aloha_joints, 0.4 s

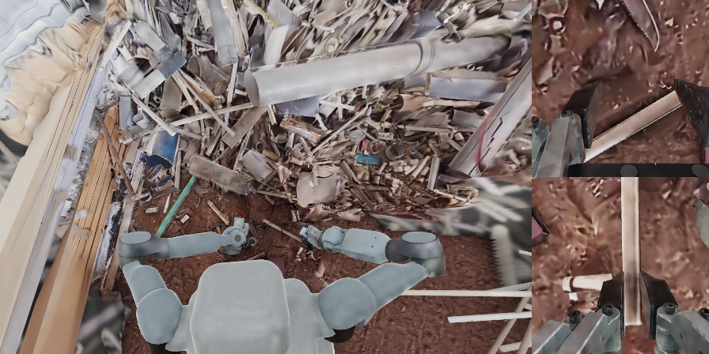R joints -5 26 -87 100 55 -20 0, 308 -238 90, 19 30 -94, 83 -55 -1, 13. L joints 11 -57 72 -100 -122 13 -58, 324 38 107, 14 -11 -98, -16 -98 9, 57. Camera 33 -49 1522, 41 -2 -91, -8 -100 -1
[0.195, -0.988, 1.256, -1.751, -2.135, 0.226, -1.008, 0.56, -0.088, 0.453, -1.515, 1.749, 0.952, -0.344, 0.002, 0.13]

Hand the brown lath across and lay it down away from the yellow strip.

[0.198, -0.894, 1.354, -1.831, -1.844, 0.376, -0.835, 0.57, -0.032, 0.384, -1.541, 1.613, 0.751, -0.215, -0.261, 0.00]
